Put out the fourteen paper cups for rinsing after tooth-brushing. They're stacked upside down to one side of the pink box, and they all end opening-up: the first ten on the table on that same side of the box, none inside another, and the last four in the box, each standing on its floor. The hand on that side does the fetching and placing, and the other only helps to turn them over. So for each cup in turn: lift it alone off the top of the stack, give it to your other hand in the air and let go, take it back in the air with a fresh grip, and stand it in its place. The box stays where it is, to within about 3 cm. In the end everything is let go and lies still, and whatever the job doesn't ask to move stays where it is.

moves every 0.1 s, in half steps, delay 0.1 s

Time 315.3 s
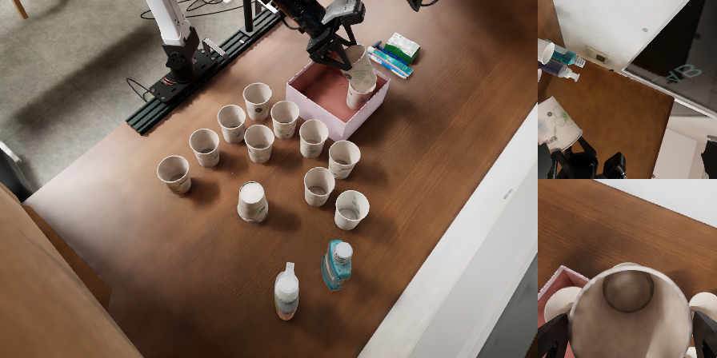C563 R544655405574562474477488404071 L594648442493501400546411496091

R510516507504478527500 L571498551501480504500
R510516504504478527500 L574494549501480504500
R510516504504478527500 L578488547500480503500
R508516506504478527500 L581490547500478503500
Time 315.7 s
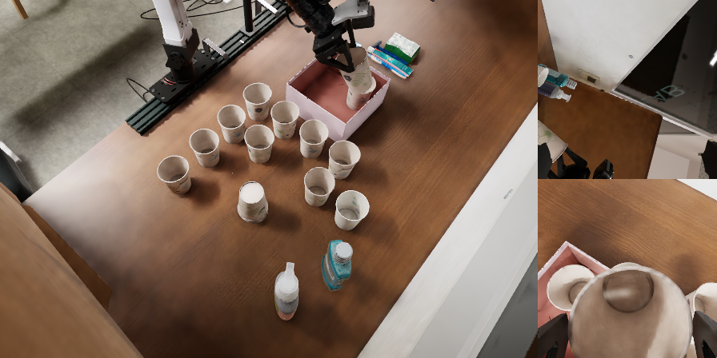C563 R545657405563576482488487402071 L606647451507501400546411502091

R508516506504480524500 L578498544503480506500
R507516504504482521500 L571508540503482509500
R506514503505484517500 L563514531501484507500
R503514503505486514500 L557520526503486509500
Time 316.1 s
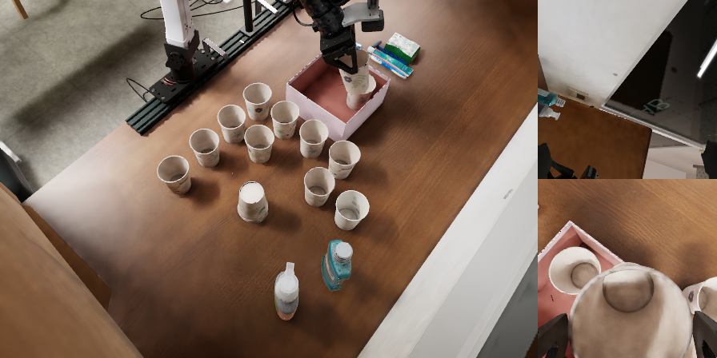C563 R546659405554583488496488401071 L615643458516500401544410507091

R503512503504486513500 L552522520501488510500
R501514504504488510500 L548520518501488510500
R501512504503490509500 L539522515501490510500
R501518504505486520500 L534522509511494468500
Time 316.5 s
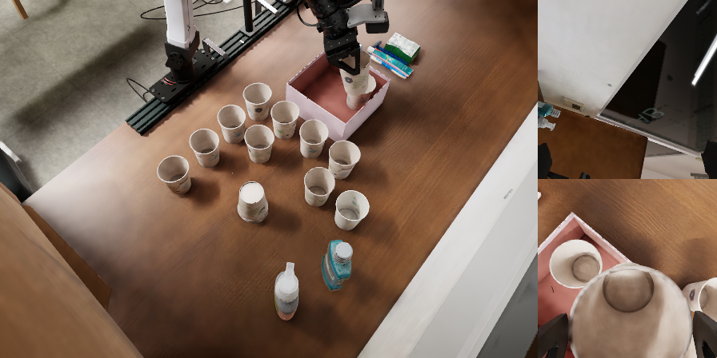C563 R547659405551586490500488401071 L619643461520500402543410508091

R504522504508482531500 L528524506520494428500
R508522503508482526500 L525524503520496426500
R508524503508480526500 L524526505525496410500
R504522504508478531500 L524526505528496396500
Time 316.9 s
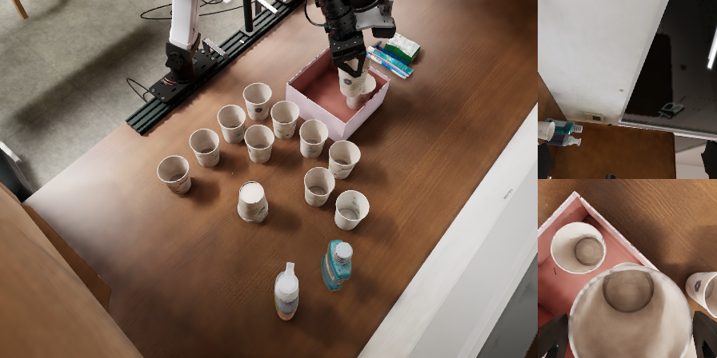C563 R547661406536593495508492401071 L620642461521500402509400502091

R507518502506480524500 L524526505524496411500
R507518502505486511500 L523524503517496442500
R501514504504490504500 L523524503509496472500
R498508504504494504500 L523524503504496490500
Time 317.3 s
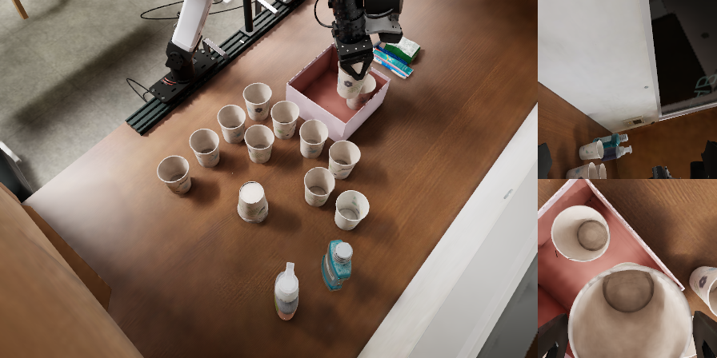C563 R549662405527596498514494401071 L621641461521500402473404494091

R497508506506494503500 L523524503
R497510506506494503500 L523526503
R496514504504496504500 L523526503503498506500
R497512503504498504500 L518520505
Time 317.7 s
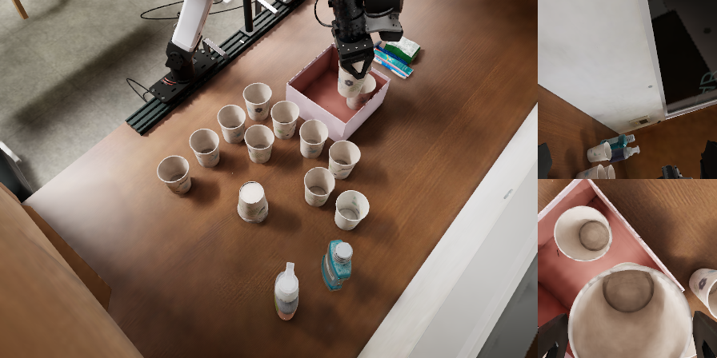C563 R549662405528596500516495401071 L622643461522501402470405492091

R497512503 L511508503
R499506501 L504502502
hold
hold
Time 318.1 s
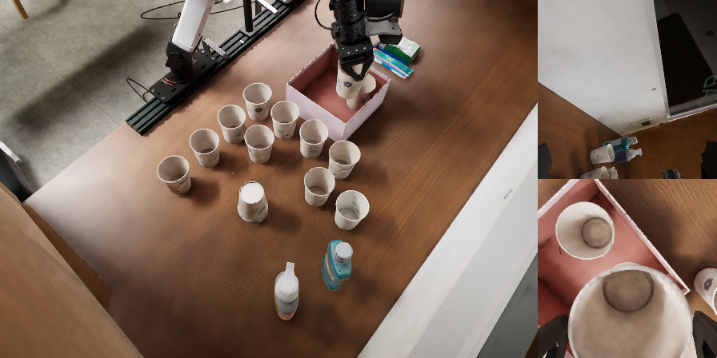C563 R549664406526597501517497401071 L624644462523501403470405492091

hold
hold
hold
hold
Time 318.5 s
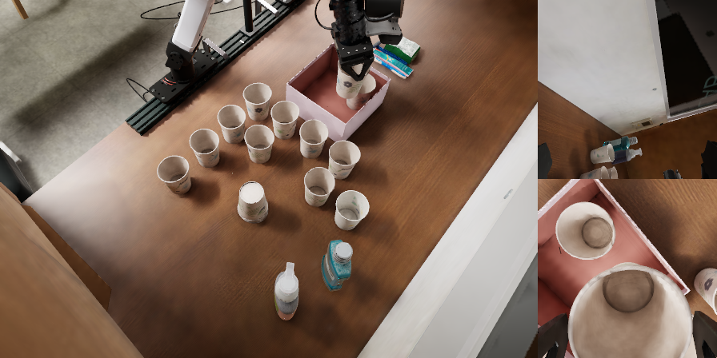C563 R549664406526597501517497401071 L624644462523501403470405492091

R493528498 L500500500510500455500
R489554497 L500500500521500409500
R486574500 L500500500529498376500
R486568502 L500498500532498359500
R491532503497498494500 L500498500525500390500
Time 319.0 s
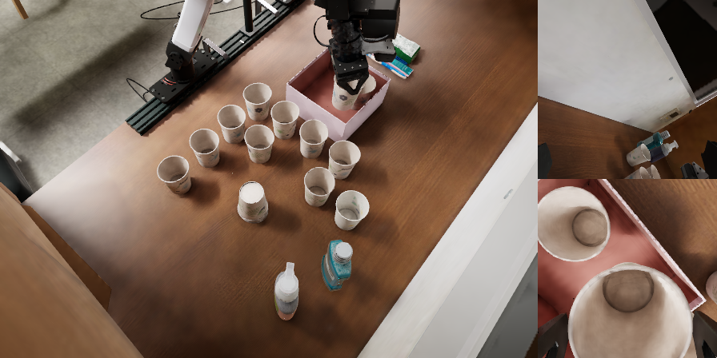C563 R548676405523597502516498401071 L624644462523501403437424484091

R491524503497498494500 L497498500524500395500
R499520501497498491500 L497498500522500402500
R496526501497500494500 L497498500522500404500
R494518503 L497498500516500424500
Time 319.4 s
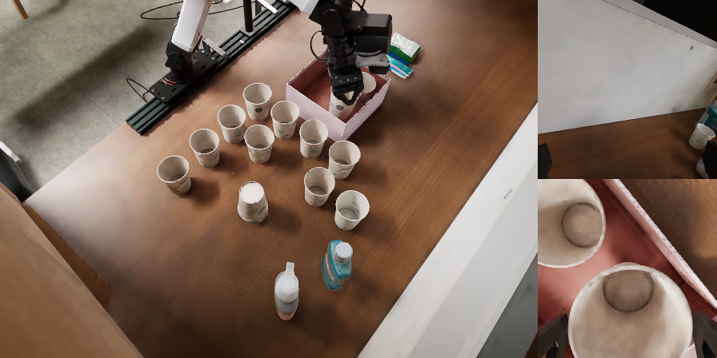C563 R547686405524597502517498401071 L624642462523501403406474478091

R497512500 L497498500511500451500
R501510499 L497498500506500472500
R501510499 L497498500503500486500
R500512500 L497498500502500493500
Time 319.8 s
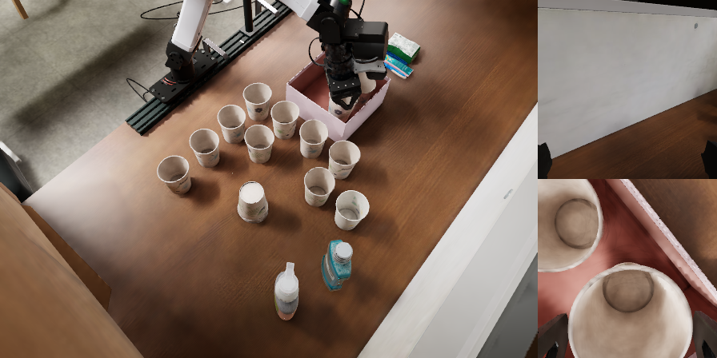C563 R547689405525597501517497401071 L623642462523501403403494477091

R500514500
R500516500
R500518500
R500520500
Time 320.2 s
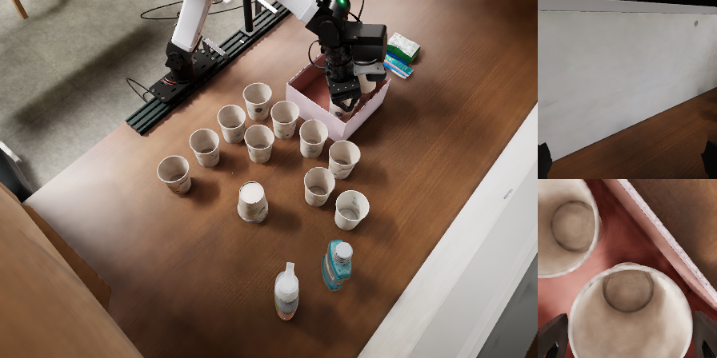C563 R548691405526597501516496401071 L623642462523501403403496477091

R497518500
R496516501
R496514501
R496512501
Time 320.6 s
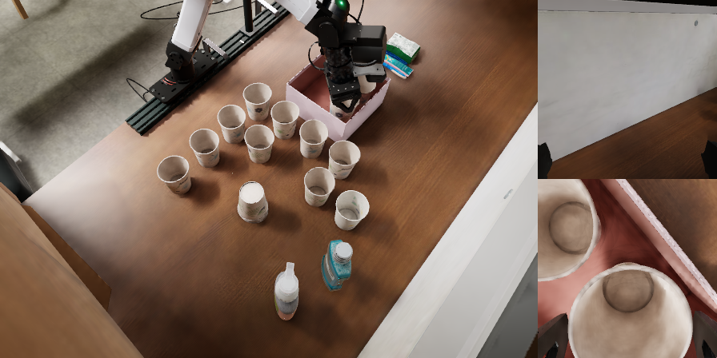C563 R548691405526596501516496401071 L623642462523501403403496477091

R497512500
R497512500
R497510500
R497508500
R499506501
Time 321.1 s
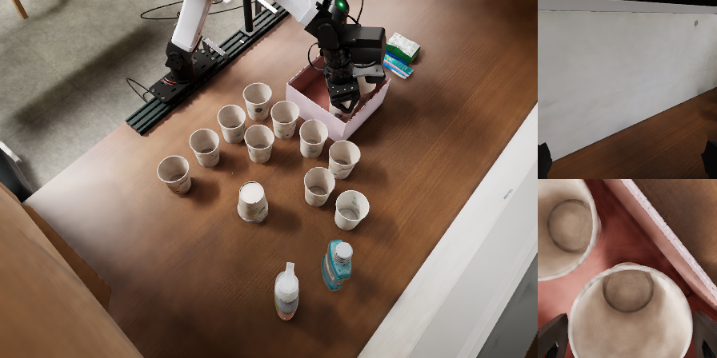C563 R548693405526597501516497401071 L623642462523501403403496477091

hold
hold
hold
hold
R500500500500500500514
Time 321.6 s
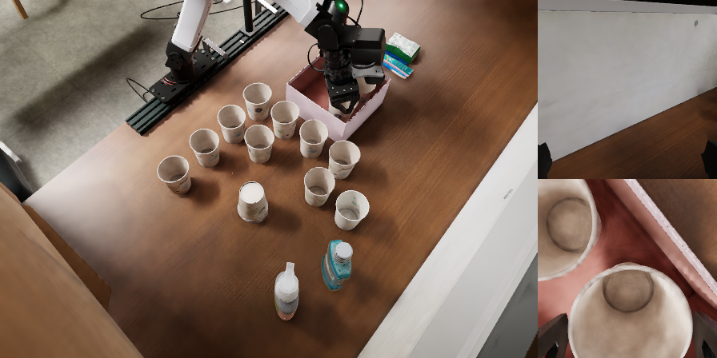C563 R548693405526597501516497401071 L623642462523501403403496477091

R500500500500500500510
R504470499497500491500
R506440497493500484500
R506440497495500486500
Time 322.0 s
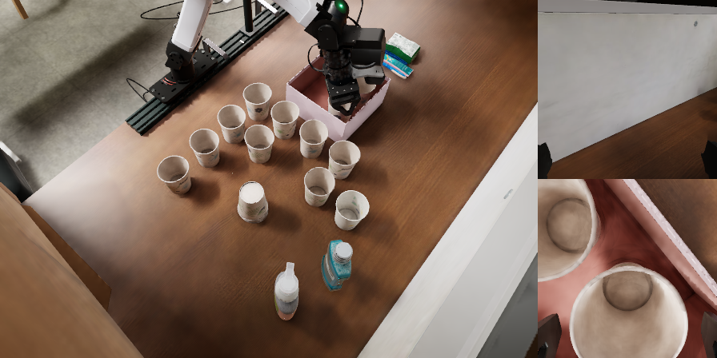C563 R548693405526597501516497401081 L623642462523501403403496477091

R506412497492500477500
R509392497491500473500
R507406499492500477500
R490410487493506479500
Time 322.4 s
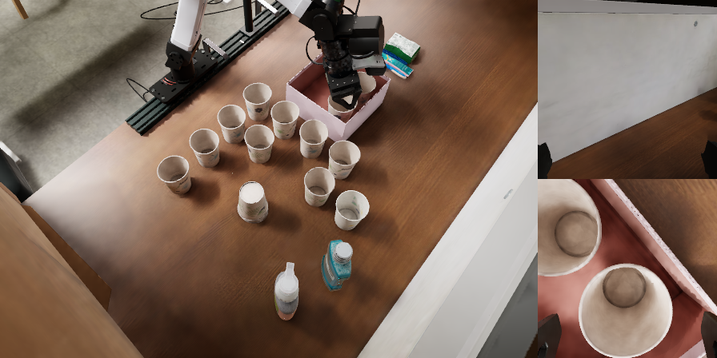C563 R548685405533594499516493402081 L623642462523501403403496477091

R477416475493512481500
R457432461495520480500 L476504481500506500500
R446450452493526479500 L454508461500512500500
R442472450495530480500 L436510447500518500500
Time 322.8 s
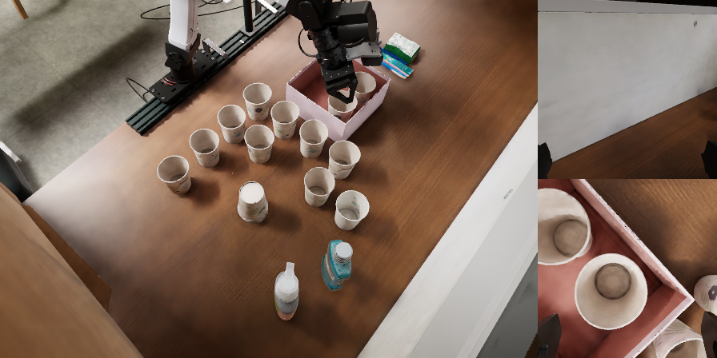C563 R544677401540591494510489401081 L622642461522501402402496478091

R457478466495522486500 L447506453499514499500
R457480466496524484500 L447506456499514499500
R454478461495526480500 L445506453499516499500
R440478452495530480500 L432508443500518500500
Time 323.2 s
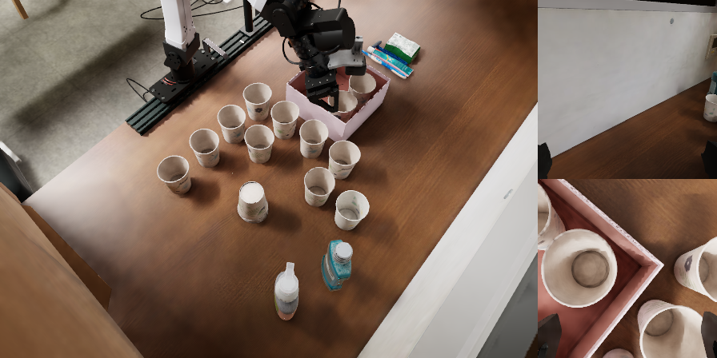C563 R536678395545588487498487401081 L613644453513501401401496487091

R457474464496524484500 L449506458500514500500
R458476465496524484500 L449506458499512499500
R454480461493524481500 L446508455499514499500
R442482453495530480500 L432510443500518500500
